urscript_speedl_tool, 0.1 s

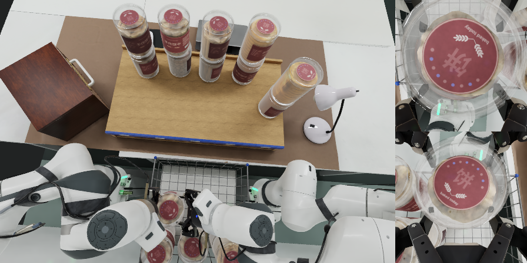R -37 756 -88, -61 79 4, 8 1 100, 84. L -115 744 -82, 12 99 0, -7 1 -100, 83. Camera 970, 4 96 27, 100 -4 0

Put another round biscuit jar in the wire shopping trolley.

speedl(in_tool([-0.028, -0.023, 0.074, 0.00, 0.00, 0.00]), a=5) # right
rq_move(38) # right
speedl(in_tool([-0.044, 0.022, 0.066, 0.00, 0.04, -0.02]), a=5) # left
rq_move(43) # left
